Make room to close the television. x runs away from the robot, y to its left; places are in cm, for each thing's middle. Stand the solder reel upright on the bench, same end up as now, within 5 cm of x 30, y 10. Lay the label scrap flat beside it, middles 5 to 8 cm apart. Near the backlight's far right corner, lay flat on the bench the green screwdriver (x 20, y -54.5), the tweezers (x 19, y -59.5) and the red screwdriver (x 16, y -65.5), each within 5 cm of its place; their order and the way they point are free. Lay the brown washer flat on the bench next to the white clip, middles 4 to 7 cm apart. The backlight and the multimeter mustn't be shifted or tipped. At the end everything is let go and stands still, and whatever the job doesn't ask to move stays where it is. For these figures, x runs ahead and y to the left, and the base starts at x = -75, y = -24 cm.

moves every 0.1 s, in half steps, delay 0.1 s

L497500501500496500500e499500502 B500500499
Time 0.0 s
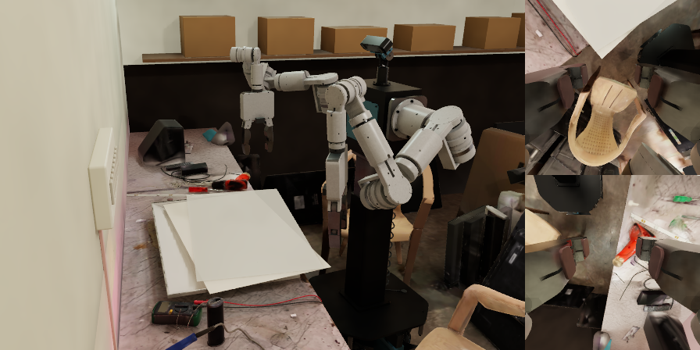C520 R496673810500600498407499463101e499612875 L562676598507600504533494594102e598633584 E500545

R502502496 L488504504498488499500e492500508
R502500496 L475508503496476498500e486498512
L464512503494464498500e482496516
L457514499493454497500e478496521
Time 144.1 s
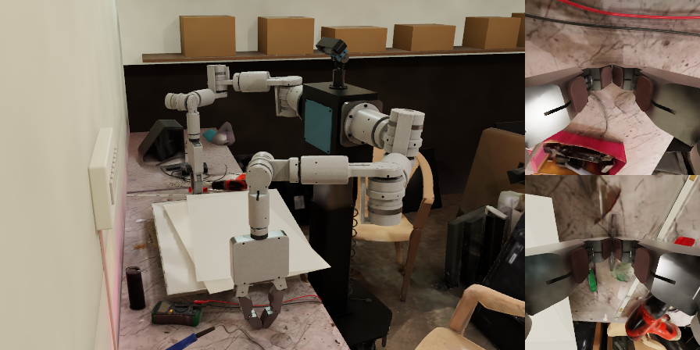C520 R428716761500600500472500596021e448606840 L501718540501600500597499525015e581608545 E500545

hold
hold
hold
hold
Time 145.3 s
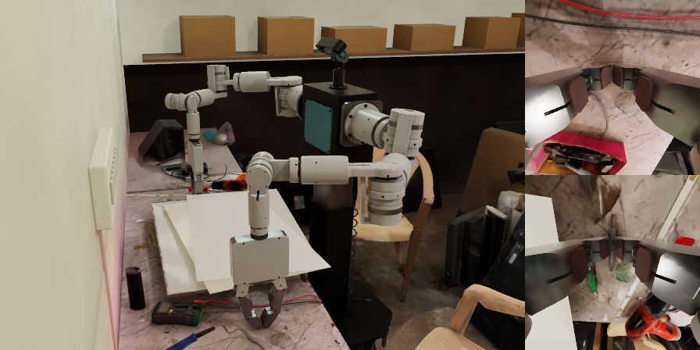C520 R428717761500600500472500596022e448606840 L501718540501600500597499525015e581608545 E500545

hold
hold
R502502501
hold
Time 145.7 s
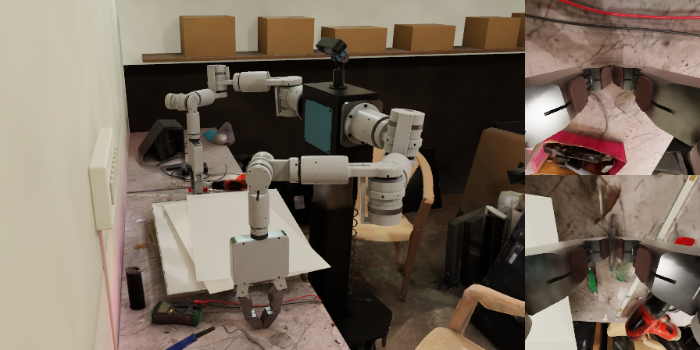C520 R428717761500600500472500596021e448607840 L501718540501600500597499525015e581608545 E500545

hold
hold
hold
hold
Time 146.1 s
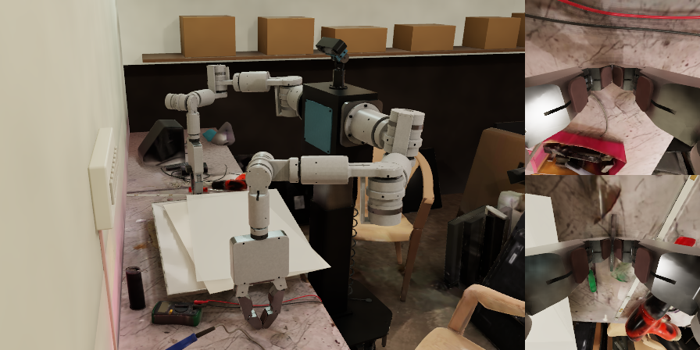C520 R428717761500600500472500596020e448607840 L501718540501600500597499525015e581608545 E500545

hold
hold
hold
hold
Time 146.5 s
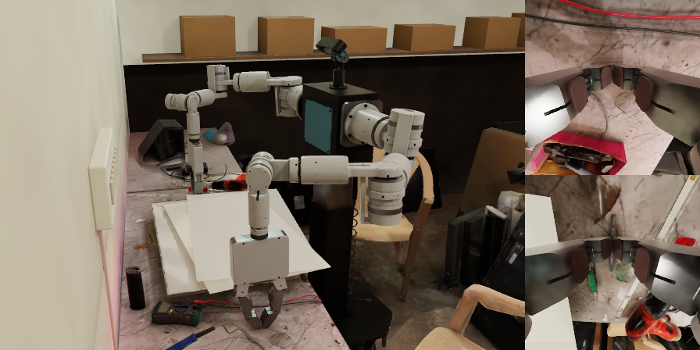C520 R428717761500600500472500596020e448607840 L501718540501600500597499525015e581608545 E500545

hold
hold
hold
hold
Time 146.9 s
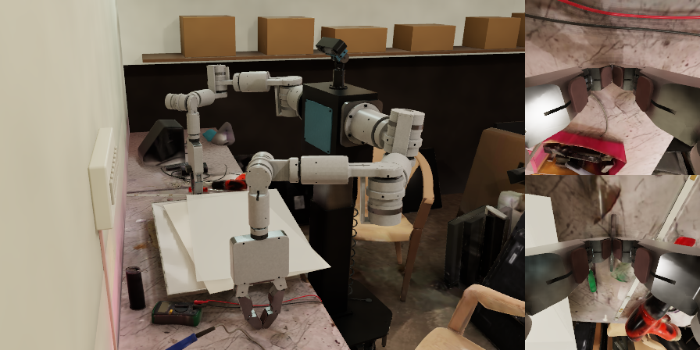C520 R428717761500600500472500596021e448607840 L501718540501600500597499525015e581608545 E500545

R500502500
R500504500
hold
hold
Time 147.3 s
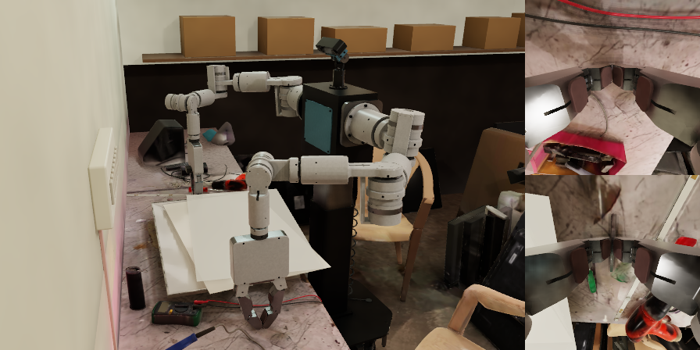C520 R428717761500600500472500596022e448607840 L501718540501600500597499525015e581608545 E500545

hold
hold
hold
hold
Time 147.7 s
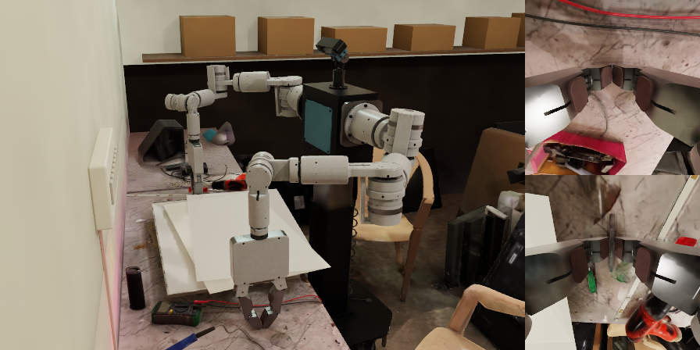C520 R428717761500600500472500596022e448607840 L501718540501600500597499525015e581608545 E500545

hold
hold
hold
hold
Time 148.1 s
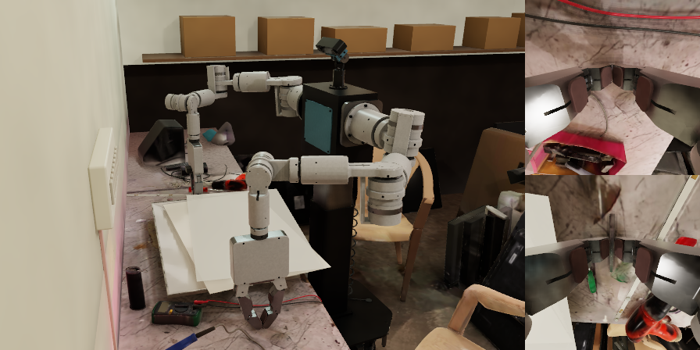C520 R428717761500600500472500596021e448607840 L501718540501600500597499525015e581608545 E500545

hold
hold
hold
hold
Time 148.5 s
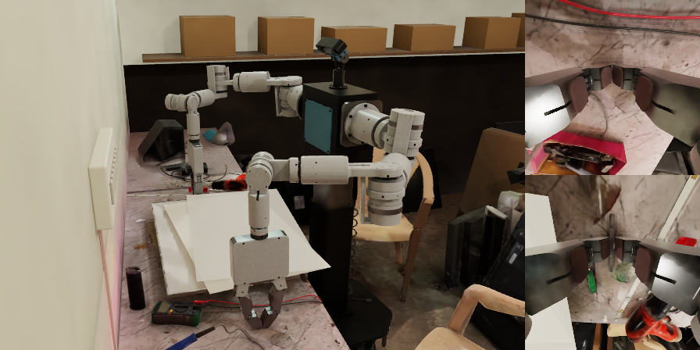C520 R428717761500600500472500596021e448607840 L501718540501600500597499525015e581608545 E500545

R498502499
hold
hold
hold
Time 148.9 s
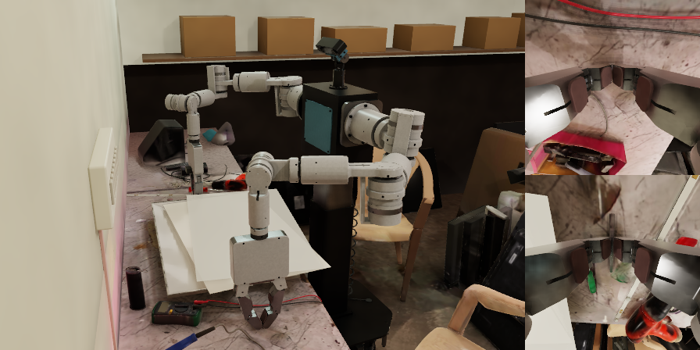C520 R428718761500600500472500596020e448607840 L501718540501600500597499525015e581608545 E500545

hold
hold
hold
hold
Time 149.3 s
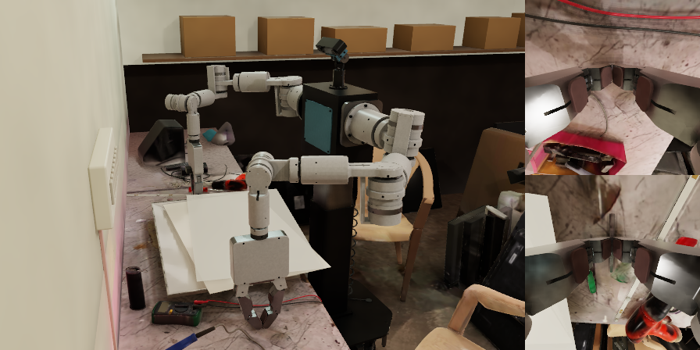C520 R428718761500600500472500596021e448607840 L501718540501600500597499525015e581608545 E500545

hold
hold
hold
hold
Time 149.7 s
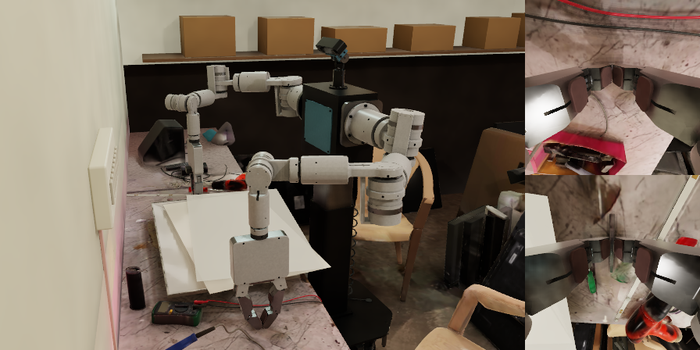C520 R428718761500600500472500596022e448607840 L501718540501600500597499525015e581608545 E500545

hold
R502502501
hold
hold
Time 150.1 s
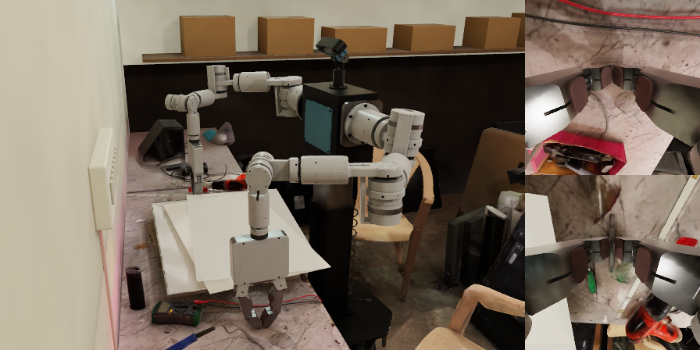C520 R428718761500600500472500596021e448607840 L501718540501600500597499525015e580608545 E500545

hold
hold
hold
hold
R500502500
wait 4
R500502500
R500504500
hold
hold
hold
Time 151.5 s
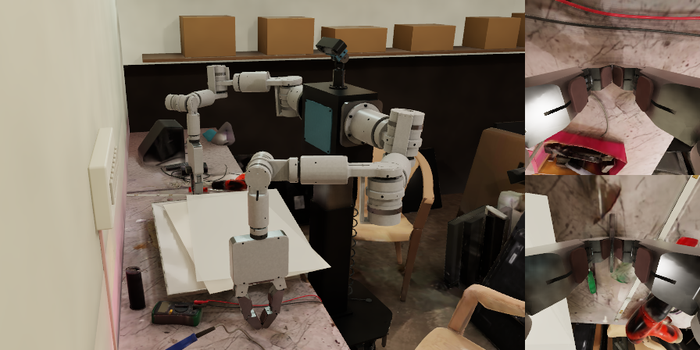C520 R428718761500600500472500596020e448607840 L500718540501600500597499525015e580608545 E500545

hold
R499502502500500500492
R499504502500500500492
hold
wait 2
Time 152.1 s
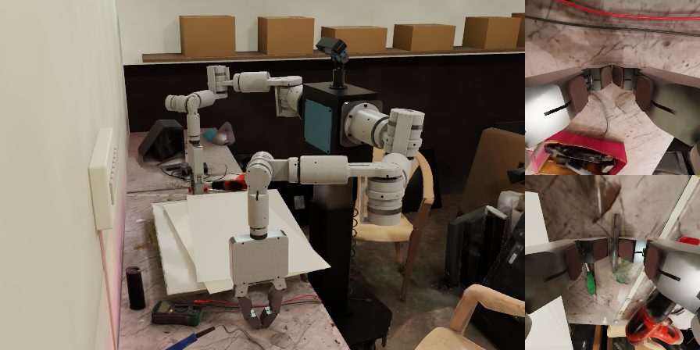C520 R428718761500600500472500596013e448607840 L500718540501600500597499525015e580608545 E500545

hold
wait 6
R500496500
R500490500
R499482502
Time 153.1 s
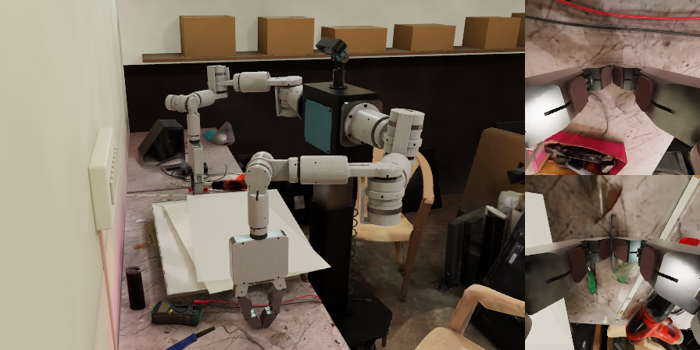C520 R428718761500600500471500596012e448607840 L500718540501600500597499525015e580608545 E500545

R500476500
R498472499
R498472499
R498470499
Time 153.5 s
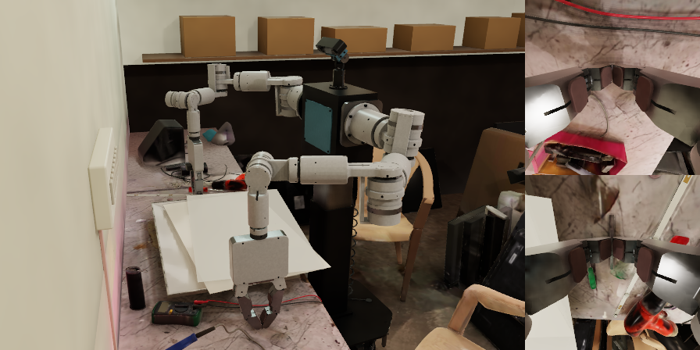C520 R428714761500600501471499596013e448605840 L500718540501600500597499525015e580608545 E500545

R498472499
R498482499
R498482499
R500476500
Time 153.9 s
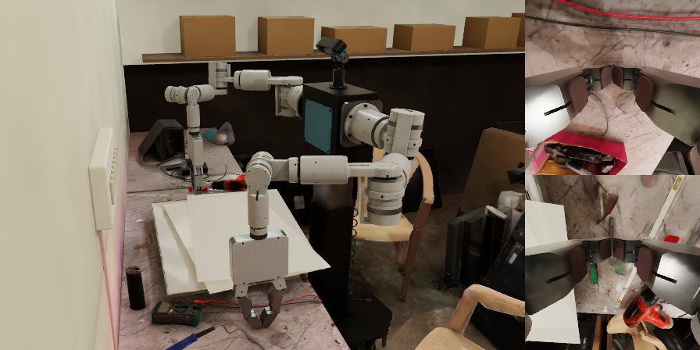C520 R428709762500600500472500596013e448603840 L500718540501600500597499525015e580608545 E500545

R501472498
R499472497
R498470499
R498476499
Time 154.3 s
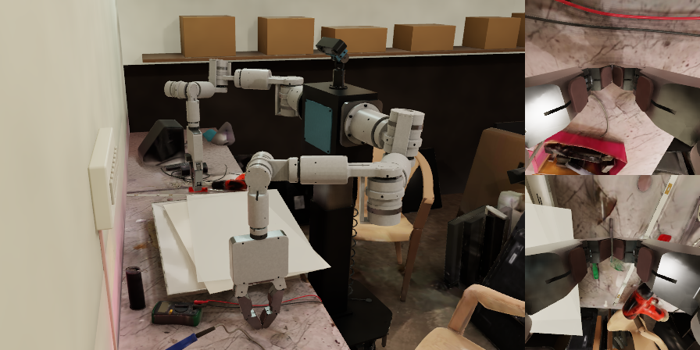C520 R428703762500600501472499596013e448600840 L500718540501600500597499525015e580608545 E500545

R498490499
hold
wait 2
R500512500500500500518
R500524500500500500518
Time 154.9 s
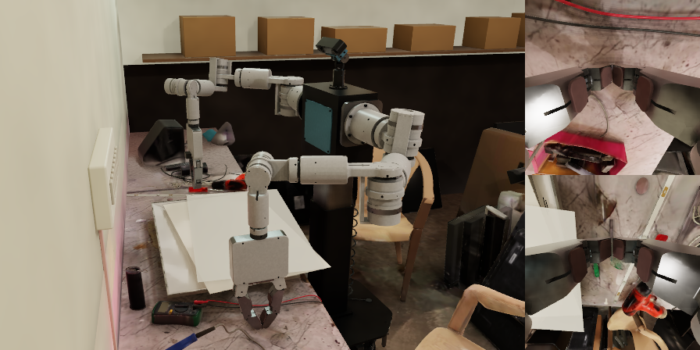C520 R428701762500600500472500596019e449599840 L500718540501600500597499525015e580608545 E500545

R502528501500500500506
R502518501
R502516501
R500518500500500500506
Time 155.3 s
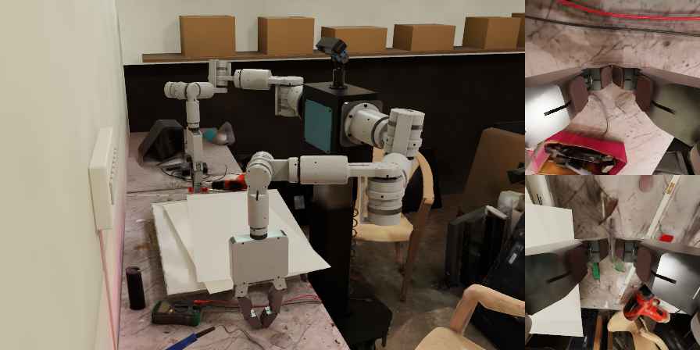C520 R428705761500600500472500596028e448601840 L500718540501600500597499525015e580608545 E500545

R502522501
R500520500
R500516500500500500507
R502514501
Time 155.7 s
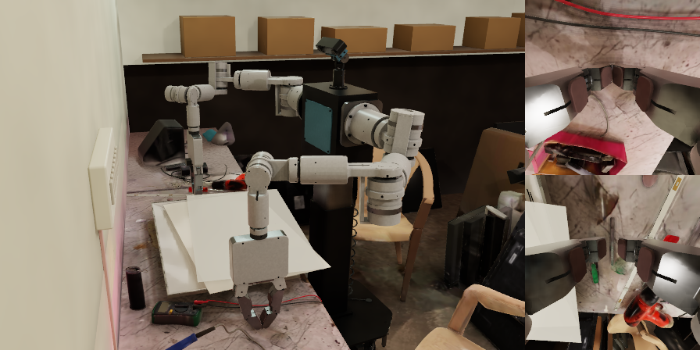C520 R428709761500600500472500596030e448603840 L500718540501600500597499525015e580608545 E500545

R500512500
R500512500500500500507
R500510500
R500510500
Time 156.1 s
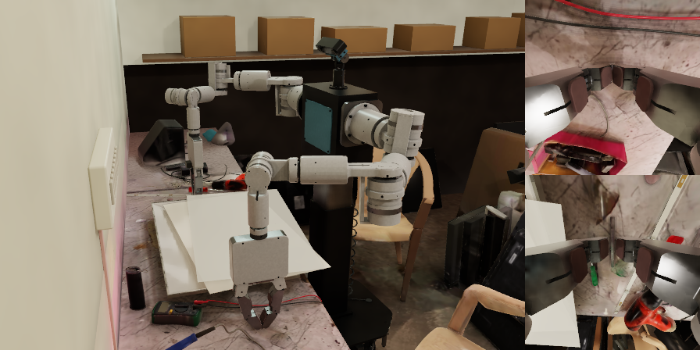C520 R428711761500600500472500596027e448604840 L500718540501600500597499525015e580608545 E500545

R500510500500500500505
R502508501
R501508503
R499506502
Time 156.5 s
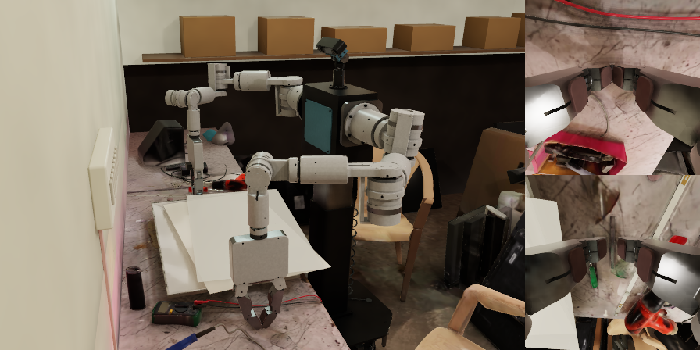C520 R428713761500600500472500596032e448605840 L500718540501600500597499525015e580608545 E500545

R500504500
R500504500500500500505
R500506500
R500506500
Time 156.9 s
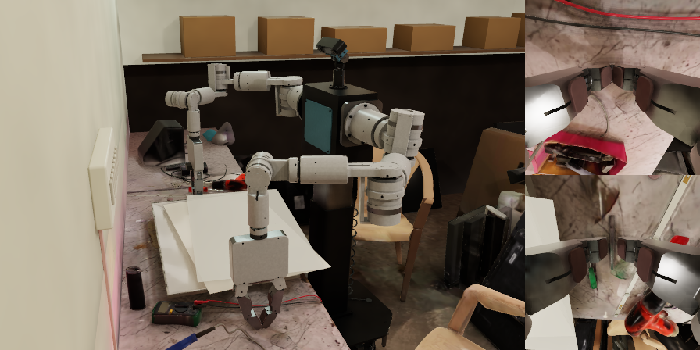C520 R428714761500600500472500596027e448605840 L500718540501600500597499525015e580608545 E500545

R500504500500500500506
R500504500
R500506500
R500506500500500500507
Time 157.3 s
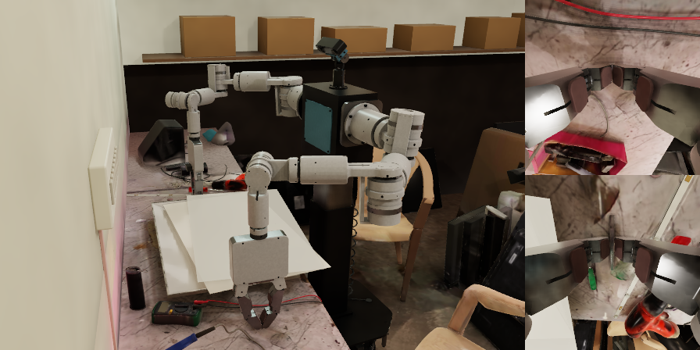C520 R428715761500600500472500596027e448606840 L500718540501600500597499525015e580608545 E500545

R500504500
R500504500
R500504500500500500507
R499504502
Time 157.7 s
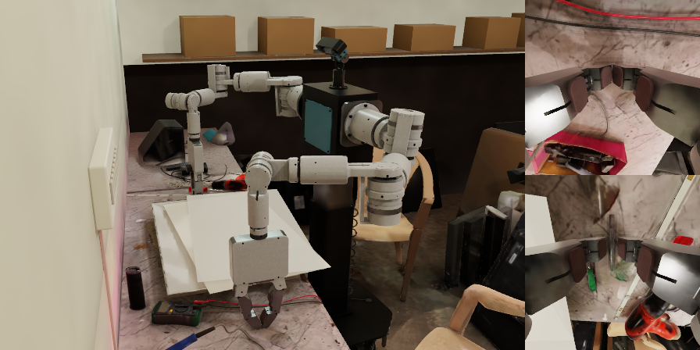C520 R428716761500600500472500596030e448606840 L500718540501600500597499525015e580608545 E500545

hold
R500502500500500500507
hold
hold
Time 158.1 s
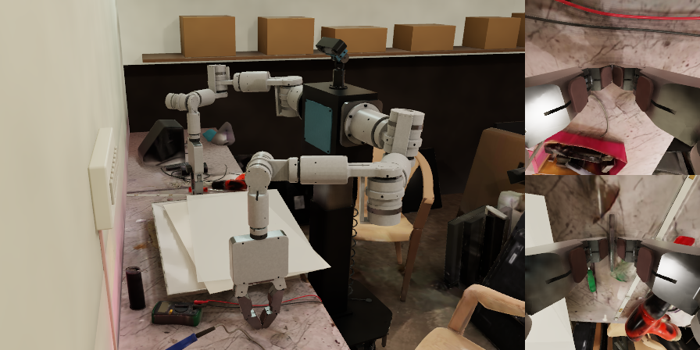C520 R428717761500600500472500596026e448607840 L500718540501600500597499525015e580608545 E500545

R500500500500500500507
hold
hold
R500500500500500500508
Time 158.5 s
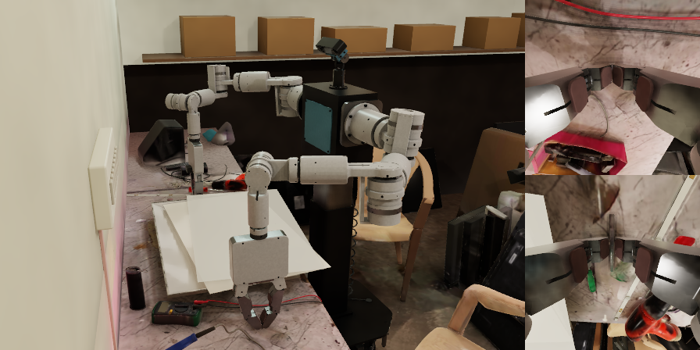C520 R428717761500600500472500596028e448607840 L500718540501600500597499525015e580608545 E500545

hold
hold
R500500500500500500506
hold
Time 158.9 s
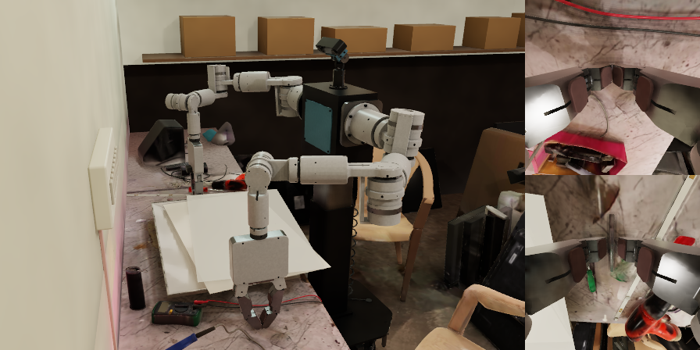C520 R428717761500600500472500596029e448607840 L500718540501600500597499525015e580608545 E500545

hold
R500500500500500500506
hold
hold
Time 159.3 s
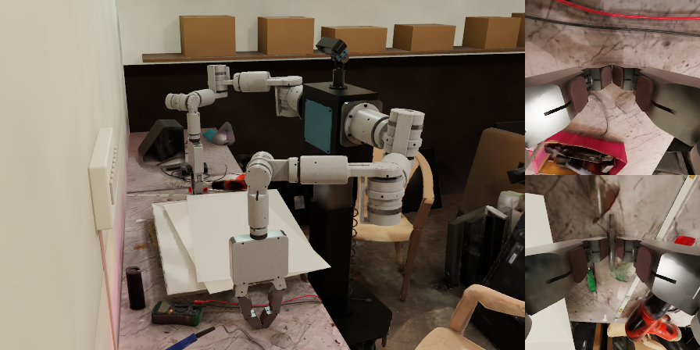C520 R428717761500600500472500596027e448607840 L500718540501600500597499525015e580608545 E500545

hold
hold
hold
hold
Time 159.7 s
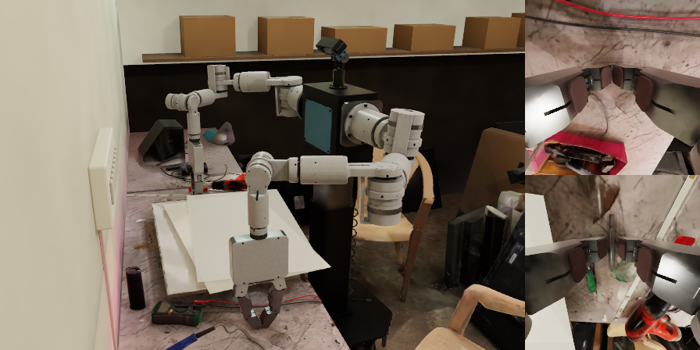C520 R428717761500600500472500596031e448607840 L500718540501600500597499525015e580608545 E500545

hold
R500500500500500500505
hold
hold
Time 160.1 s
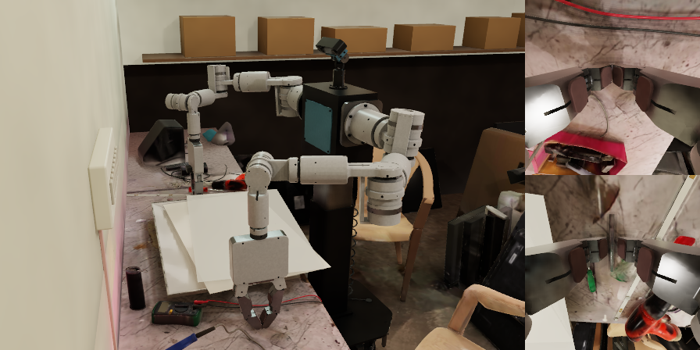C520 R428717761500600500472500596027e448607840 L500718540501600500597499525015e580608545 E500545

R500500500500500500506
hold
hold
R500498500500500500506
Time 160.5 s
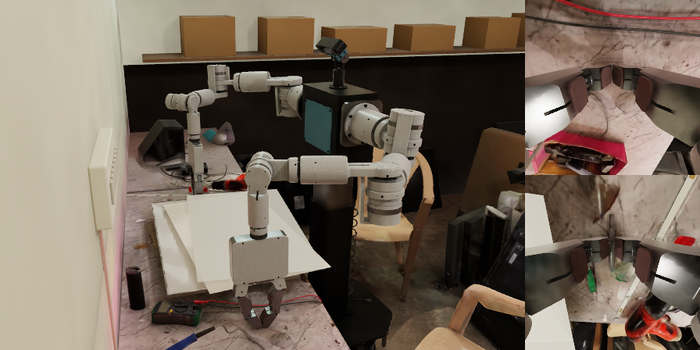C520 R428717761500600500472500596028e448607840 L500718540501600500597499525015e580608545 E500545

hold
hold
R500500500500500500507
hold
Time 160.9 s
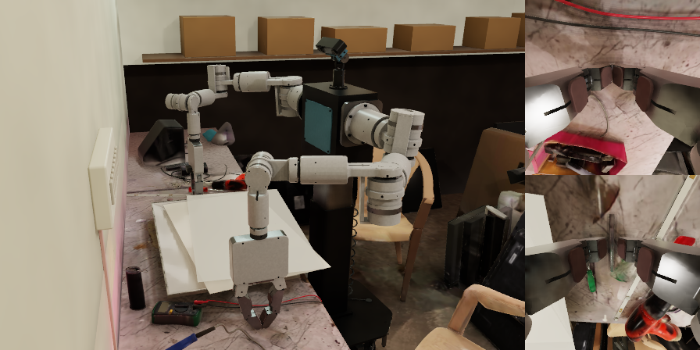C520 R428717761500600500472500596030e448607840 L500718540501600500597499525015e580608545 E500545

hold
R500500500500500500507
hold
hold
